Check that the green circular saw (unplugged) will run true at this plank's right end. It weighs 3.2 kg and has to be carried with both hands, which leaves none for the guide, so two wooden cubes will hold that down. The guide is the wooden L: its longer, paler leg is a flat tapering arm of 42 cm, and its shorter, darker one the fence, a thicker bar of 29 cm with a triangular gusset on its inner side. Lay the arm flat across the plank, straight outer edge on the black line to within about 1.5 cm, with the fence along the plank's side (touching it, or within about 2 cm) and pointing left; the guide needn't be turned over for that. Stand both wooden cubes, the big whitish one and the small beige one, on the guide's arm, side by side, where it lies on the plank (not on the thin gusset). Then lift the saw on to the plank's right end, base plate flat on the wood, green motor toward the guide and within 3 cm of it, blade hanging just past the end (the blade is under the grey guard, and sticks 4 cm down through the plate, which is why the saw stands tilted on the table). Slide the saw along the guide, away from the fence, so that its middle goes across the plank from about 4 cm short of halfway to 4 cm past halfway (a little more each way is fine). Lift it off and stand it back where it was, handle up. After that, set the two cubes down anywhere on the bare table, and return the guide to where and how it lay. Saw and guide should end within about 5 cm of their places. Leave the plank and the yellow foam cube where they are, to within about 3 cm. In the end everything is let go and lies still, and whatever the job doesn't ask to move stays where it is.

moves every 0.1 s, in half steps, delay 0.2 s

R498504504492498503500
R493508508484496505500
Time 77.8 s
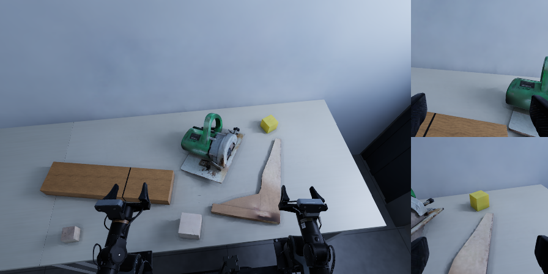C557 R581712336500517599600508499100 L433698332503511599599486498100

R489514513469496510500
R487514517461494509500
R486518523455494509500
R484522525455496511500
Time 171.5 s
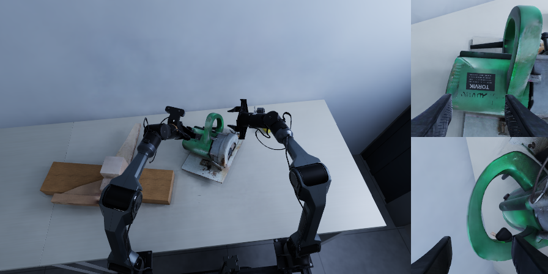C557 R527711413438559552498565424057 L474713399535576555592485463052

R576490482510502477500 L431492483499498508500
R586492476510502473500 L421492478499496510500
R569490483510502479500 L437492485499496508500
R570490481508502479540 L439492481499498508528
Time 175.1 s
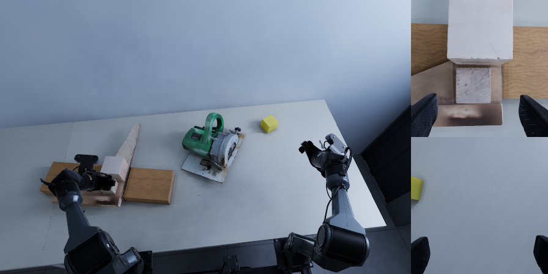C557 R604716367513584552564533430098 L399718342505592540600498491079

R508490501 L496512496
R506492500 L496510498
R504494502 L496510498
R504496502 L498508500
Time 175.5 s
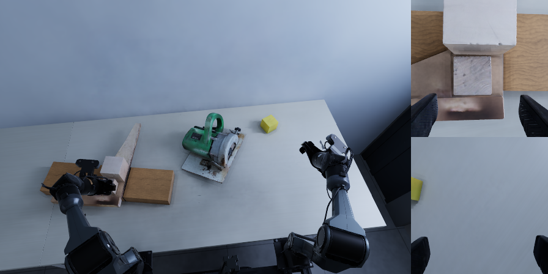C557 R605715367513584552563533430098 L399722340505592538600498492079

R502498502 L498504502
L500498504
L500496506
L500494506
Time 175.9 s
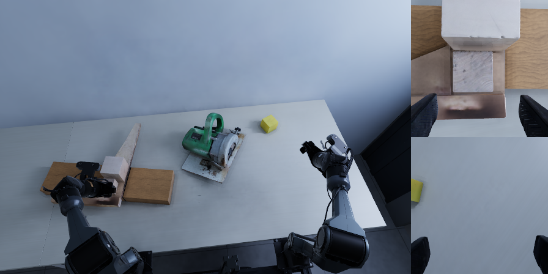C557 R605715367514584553563534430098 L398724339505592539600498492079

L500494506
L500496506
L500496506
L500498504
hold
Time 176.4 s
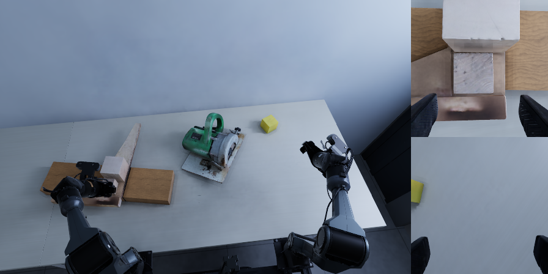C557 R605715367514583553563534430098 L398723340505592540600499491079

hold
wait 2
L497518510498498500500
L495538520498496500500
L496558530498494498500
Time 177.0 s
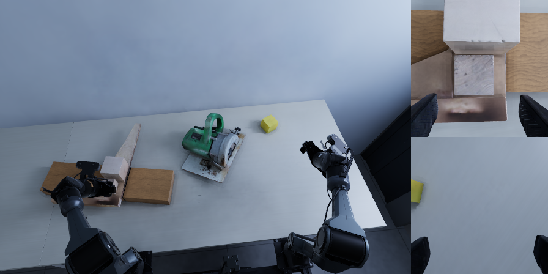C557 R605715367514583553563534430098 L398723340504591541600499492079

L497572534498494498500
L502568532
L502560530
L502548524
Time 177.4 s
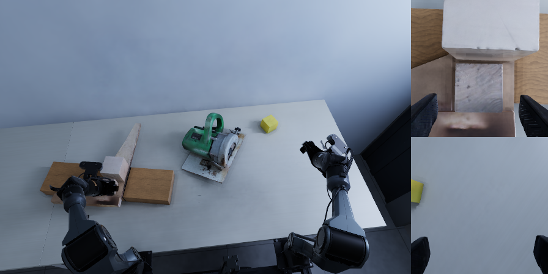C557 R605715367514583553563534430098 L397733344503591540600499495079

L503542520
L503528512498502500460
L504516506498502498460
L504510502498502498460
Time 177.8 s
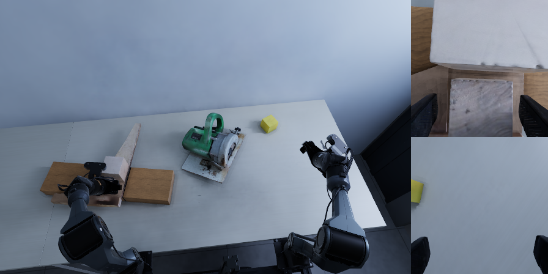C557 R605715367514583553563534430098 L397739348502591541600499496066

L504508502498502498460
L504506500498502498460
L504506500498500498460
L499482488
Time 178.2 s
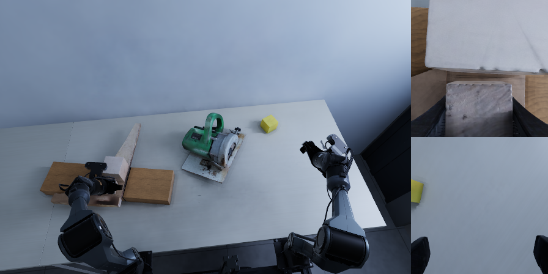C557 R605715367514583553563534430098 L397739348503591541600499495049

L494458475
L492450449498496500490
L489448429500492502490
L490456419500490502490
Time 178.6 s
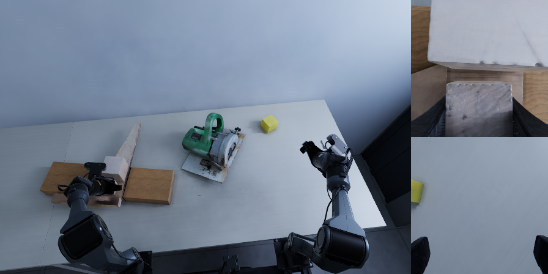C557 R605715367514583553563534430098 L397736345504591540600498495049

L501478410498488500490
L511492407496486500490
L515500403496486502490
L511500431498492502490
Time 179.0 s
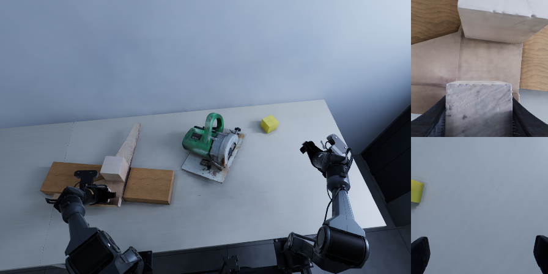C557 R605715367514583553563534430098 L396731332500591541600498504049

L515516439500492502490
L519532439500490502490
L525542434500488500490
L513556455502490502490
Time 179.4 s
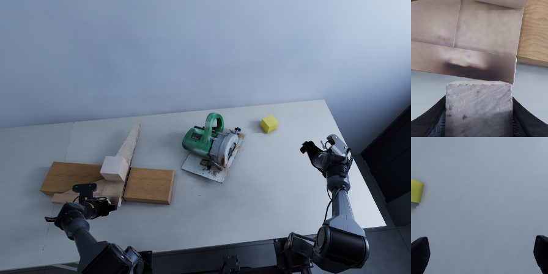C557 R605715367514583553563534430098 L399734321498592540599498510049

L504564476502494504490
L497566490504496506490
L494550496
L494542498
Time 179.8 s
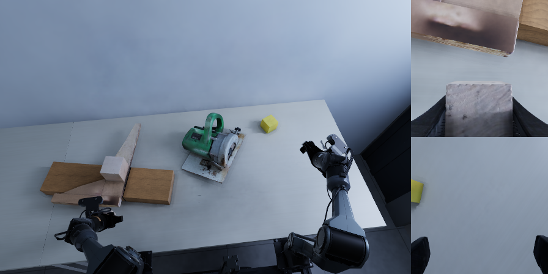C557 R605715367514583553563534430098 L402744315497592540599497514049

L494536500
L494536498
L496530498
L496524498
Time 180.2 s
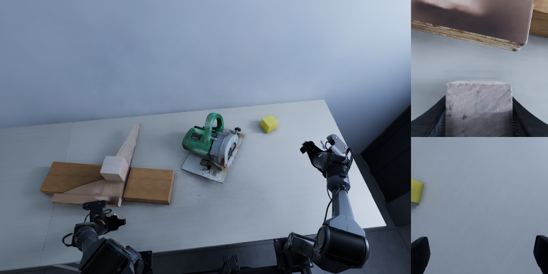C557 R605715367514583553563534430098 L402751315496591541599498515049

L498514498
L498512498
L500514498
L500518498
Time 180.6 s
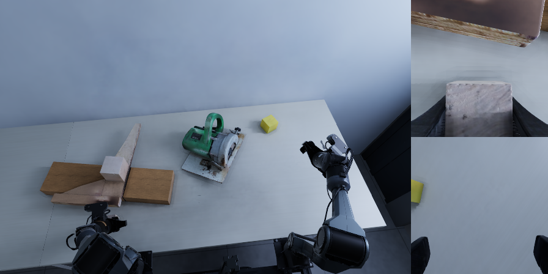C557 R605715367514583553563534430098 L401754315495591542599499515049

L500518498
L498514498
L500508498498500500524
L500506496498500500524
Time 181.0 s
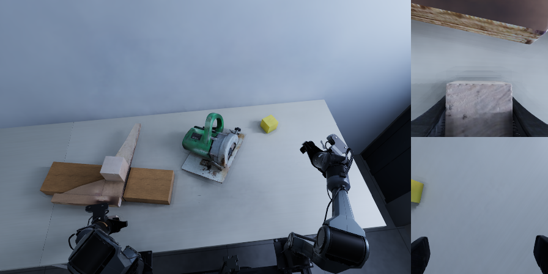C557 R605715367514583553563534430098 L401757315494591542599499515049

L500506496496500500520
L502504496
L504502498
L504500498
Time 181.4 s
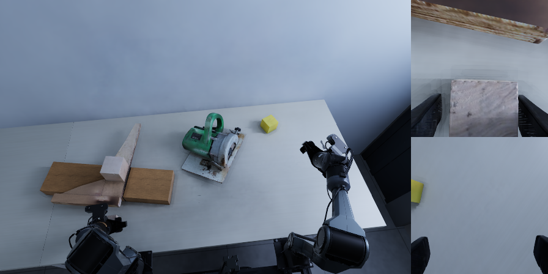C557 R605715367514583553563534430098 L400757314493591541599500516071

L504500498
hold
hold
hold
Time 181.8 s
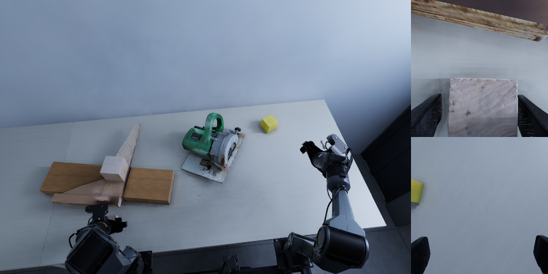C557 R605715367514583553563534430098 L400757314494591540599500516071

hold
L503474492
L505450482502500498500
L492416495506504502500
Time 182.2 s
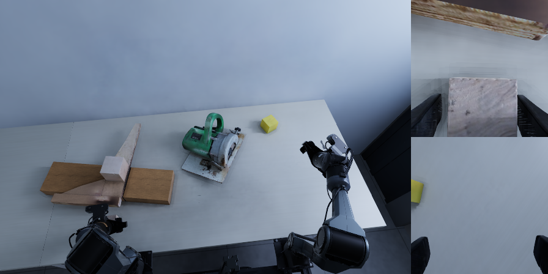C557 R605715367514583553563534430098 L401757314494591540599500516071

L477396514507508509500
L469388546511510513500
L467390566515510515500
L476392582517512513500
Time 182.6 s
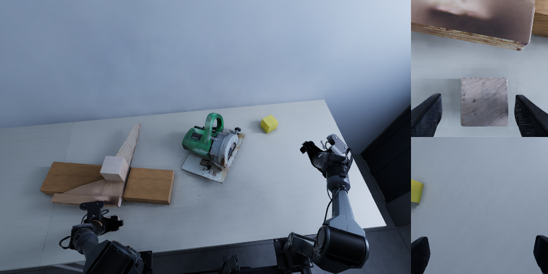C557 R605715367514583553563534430098 L398742316492589544599504511071

L481394591517512509500
L494402602514514503529
L502412608508516497529
L513442601501514492517
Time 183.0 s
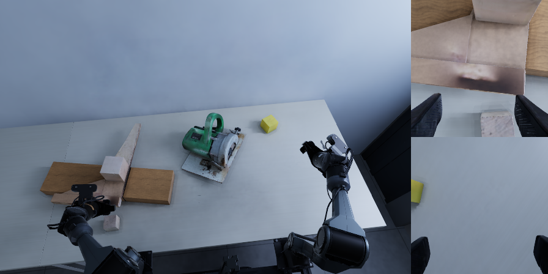C557 R605715367514583553563534430098 L395725330490584553599509504083

L514466587497510490500
L515484569495508490500
L512490555497506492500
L507490539498504494500
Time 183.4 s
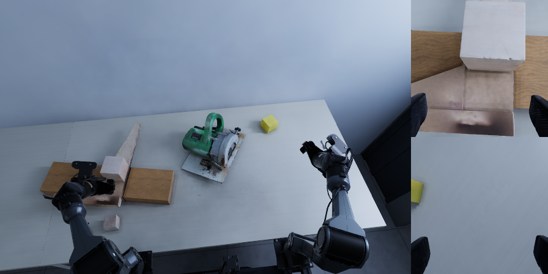C557 R605715367514583553563534430098 L397718345498585552600505496099

L506492533498504496500
L506494529498502496500
L508496529498502496500
L506496525
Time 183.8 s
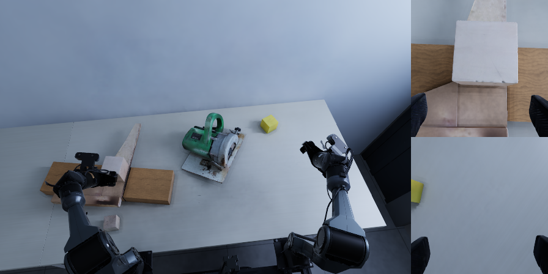C557 R605715367514583553563534430098 L398718351502586551600501494099

L504496522498502498500
L504496522
L502496522498502498500
L503496520
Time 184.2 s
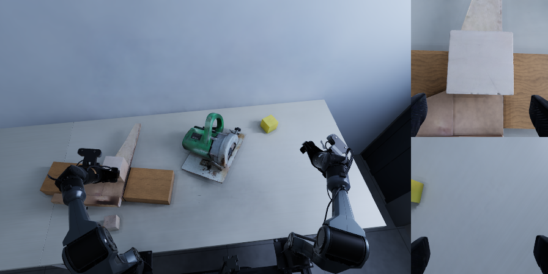C557 R605715367514583553563534430098 L400718354504587550600500493099

L501494514
L499494508
L500494506
L498496504
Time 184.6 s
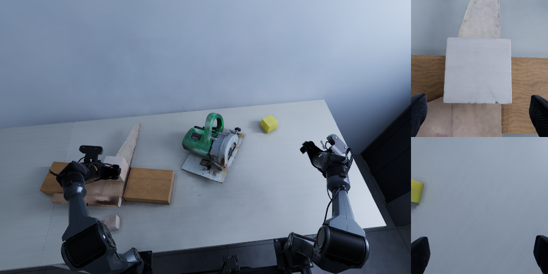C557 R605715367514583553563534430098 L400718356505587549600499492099

L498496504
L498496504
L498496504
L498496504
hold
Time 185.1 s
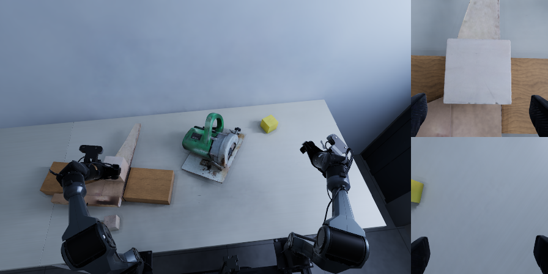C557 R605715367514583553563534430098 L400718356505587549600499492099

hold
hold
hold
L501522512
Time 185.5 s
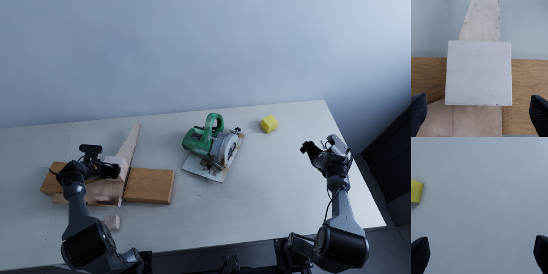C557 R605715367514583553563534430098 L400717356505587549600499492099

L502544524
L503566536
L505576544
L504554532
L502540526
